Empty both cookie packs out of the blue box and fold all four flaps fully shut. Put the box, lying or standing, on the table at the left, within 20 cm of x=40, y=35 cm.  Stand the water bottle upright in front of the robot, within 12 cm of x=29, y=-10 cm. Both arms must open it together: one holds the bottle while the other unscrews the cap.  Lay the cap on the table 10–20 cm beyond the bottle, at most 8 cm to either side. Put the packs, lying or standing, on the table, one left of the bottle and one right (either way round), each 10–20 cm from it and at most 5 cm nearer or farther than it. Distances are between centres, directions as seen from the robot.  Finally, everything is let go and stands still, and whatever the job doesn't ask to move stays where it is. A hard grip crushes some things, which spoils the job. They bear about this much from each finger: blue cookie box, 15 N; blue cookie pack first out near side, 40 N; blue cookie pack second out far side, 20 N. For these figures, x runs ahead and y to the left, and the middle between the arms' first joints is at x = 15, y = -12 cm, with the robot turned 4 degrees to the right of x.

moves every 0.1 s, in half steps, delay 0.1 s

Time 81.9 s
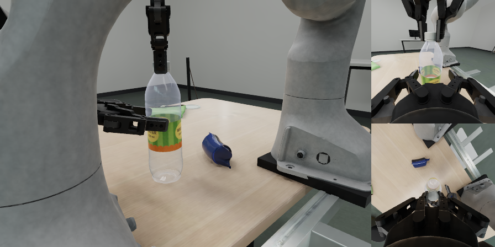C517 R488507369500600501507501400028e600424329 L488530367589521540541498409085e449399328

R491498486 L513518512
R491498486 L510518512504496501500
R490498488 L507518512504496501500
R491498489 L509518511504496501500
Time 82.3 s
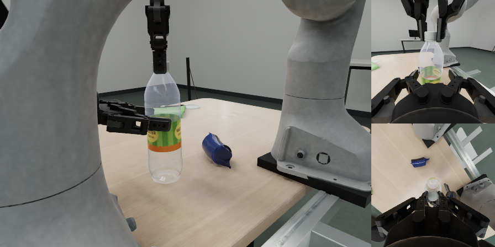C517 R488507368500600500507500400028e600424329 L489530367589521540541498409085e450399329

R493498493 L509518511
R494498497 L509518511
R496498499 L509518511
R496498499 L507518512
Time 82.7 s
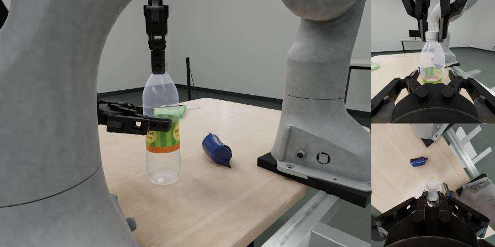C517 R487507367500600500507500400028e599424329 L489530367589521540542499409085e450399329

L507516510
L504516504
L502514504
L499514504
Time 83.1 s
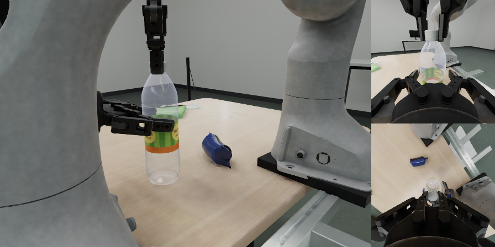C517 R487507367500600500506500400028e599424329 L490530368589521541542500409085e450399329

L499514504
L499514504
L499512504
L499512504
L499512504
L499512504
L499512504
L500512503
L500510503
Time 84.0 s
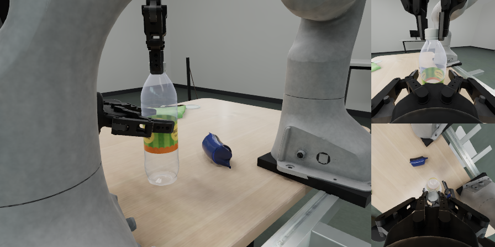C517 R487507367500600500506500400028e599424329 L490531368588521542543500410085e450399330

L499506504
L499502507
L497500509
L496498510
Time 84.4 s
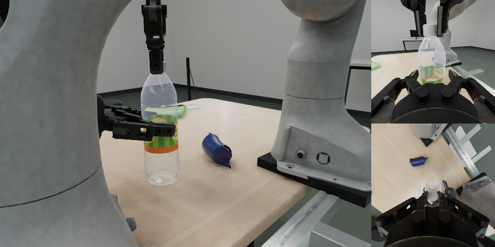C517 R487507367500600500506500400028e599424328 L491532367588521542543500410085e449400332

L496498510
L496498510
L496498510
L496498510
L497498509
L499498507
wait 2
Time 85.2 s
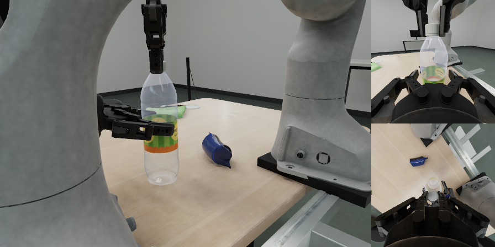C517 R487507367500600500505500400028e599424329 L490532369588521542543501410085e449400332

hold
hold
hold
hold
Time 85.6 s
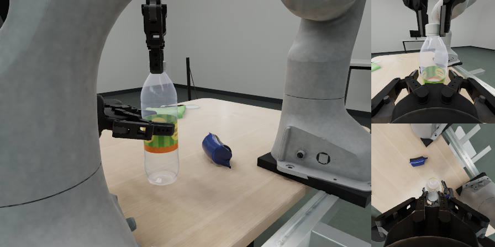C517 R487507367500600500505500400028e599424329 L490532369588521542543501410085e449400332

hold
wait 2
L499500499499498499460
L499500499500500500460
L499500499500500500460
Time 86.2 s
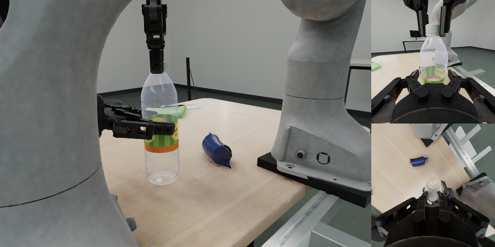C517 R487507367500600500506500400028e599424329 L490532369588521542543500410074e449400333

L499500499500500500460
L499500499500500500460
L499500499500500500460
L499500499500500500460
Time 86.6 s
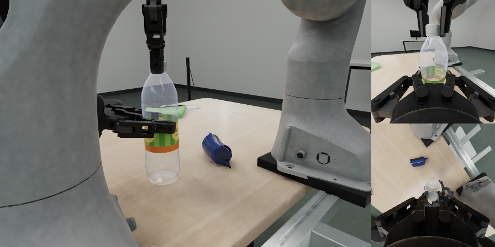C517 R487507367500600500506500400028e599424329 L490532369588521542543500410060e449400333

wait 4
R500500500500452500490
R500500500500406500490
R499498499500370500490
R499500499497356500490 L497504497
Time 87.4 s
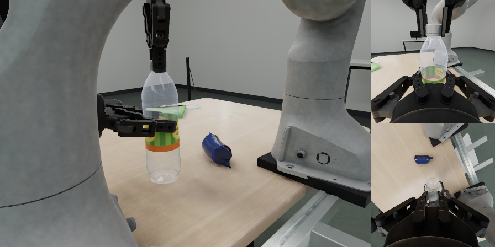C517 R487507367500600501532501405028e599422331 L491531369589520542543500410060e449400333

R499502499497350500490 L497506497
R499504499497348500490 L496508496
R499502499499348501490 L496508496
R499502499499348501490 L496508496
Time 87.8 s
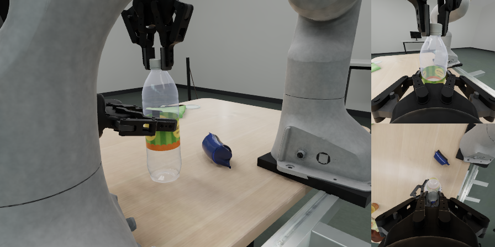C517 R487506367501600500589499455028e600414342 L491531369589519542543500410060e449400333

R499502499499346504490 L497506497
R500508500500346503490
R501514499501346501490
R506522497501346499490
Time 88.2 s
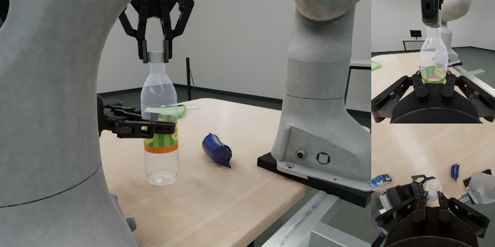C517 R486503368500600500595500532028e601408353 L490532369588521542543500410060e449401333

R510526495500346497490
R510526493500346497490
R510522493499382499490
R510518493500420500490
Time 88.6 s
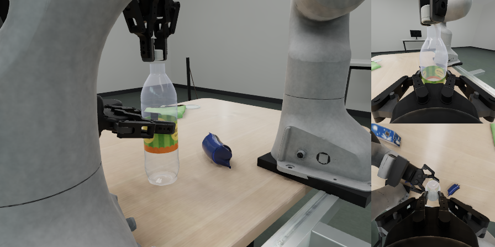C517 R486502368500600500545500589028e600404362 L490532369588521542543500410060e449401333

R510512493500444500490
R508506494501452501490
R508500494501462501490
R508494494501472501490
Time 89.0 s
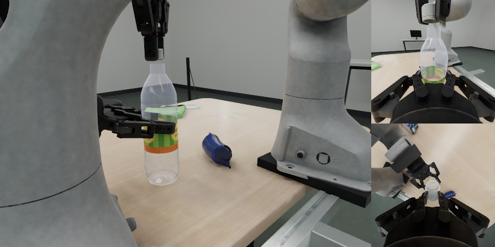C517 R486502368500600499516500599028e600403367 L490532369588521542543500410060e449401333

R508496491501482501490
R511494491501488499490
R512492493501492499490
R514488494501494499490
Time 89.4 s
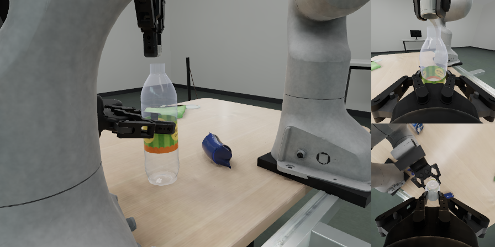C517 R485500368500600500509500600028e600403368 L490532369588521542543500410060e449401333

R514486494501494499490
R514488494501494499490
R515494492
R517498494
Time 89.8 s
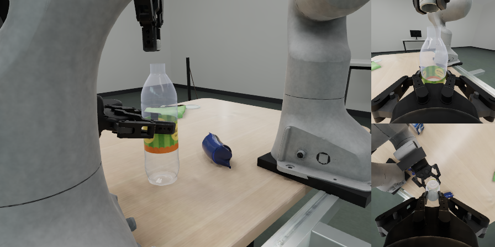C517 R485498368501600499509500600028e600403368 L490532369588521542543500410060e449401333

R517502494
R517504497
R517504497
R517504497
R515504495
R517504494
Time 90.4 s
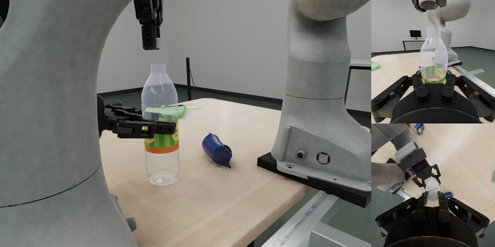C517 R485498368501600499508500600028e600403368 L490532369588521542543500410060e449401333

R515504495
R515504495
R513504495
R513502495
R513502495
R513502495
R513502495
R513502495
R513502495
R511502497
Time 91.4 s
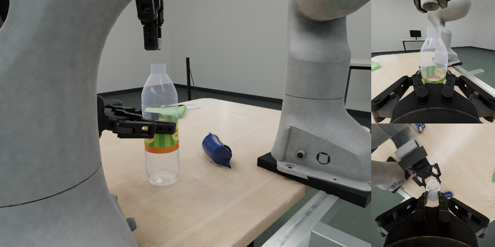C517 R486498367502600499507500600028e601403369 L490532369588521542543500410060e449401333

R508504500
R507506501
R507506501
R507508501
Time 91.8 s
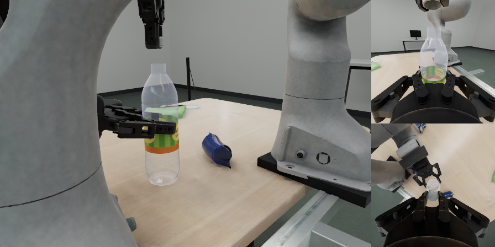C517 R486497367501600500506500600028e602403369 L490532369588521542543500410060e449401333

R507506501
R507506501
R507506501
R506506500
R506506500
R506506500
R503504500
R503504500
R503504500
R503504500
R503504500
R503504500
hold
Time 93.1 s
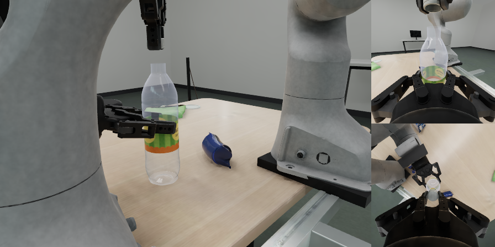C517 R487498367501600500506500600028e602404368 L490532369588521542543500410060e449401333

hold
hold
hold
R496500499
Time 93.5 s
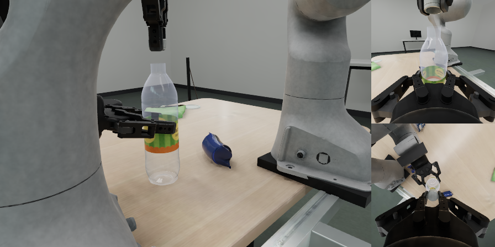C517 R488498367501600501506499600028e603404368 L490532369588521542543500410060e449401333

R496500499
R496500499
R496500499
hold
hold
